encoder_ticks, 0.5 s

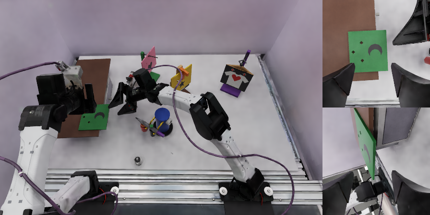R joints 46 141 115 -5 -44 64, 325 234 115, -7 92 -38, 7 -38 -92, 66. L joints 2 55 65 -50 3 1, 266 310 242, 76 -2 -65, 0 -100 3, 64. Camera -133 7 827, 54 2 -84, 1 -100 -3
2569,3657,3351,1991,1549,2780,66,2076,2677,2782,1482,2081,2055,64

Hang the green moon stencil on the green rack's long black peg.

2569,3657,3351,1991,1549,2780,66,2074,2674,2807,1477,2052,2049,64
